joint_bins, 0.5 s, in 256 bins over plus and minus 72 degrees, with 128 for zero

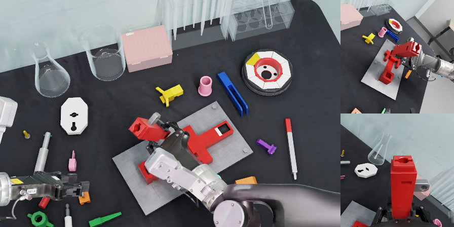R joints 48 34 -86 -104 40 21 -45, 500 22 151, 88 40 -25, 47 -74 48, 30. L joints -81 69 96 -89 -81 39 -49, 417 195 187, 10 -79 -60, -66 -50 56, 38. Camera 93 86 1089, 42 -10 -90, -23 -97 0

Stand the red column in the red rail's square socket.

101 113 143 132 137 103 111 0 134 129 131 137 130 116 113 138
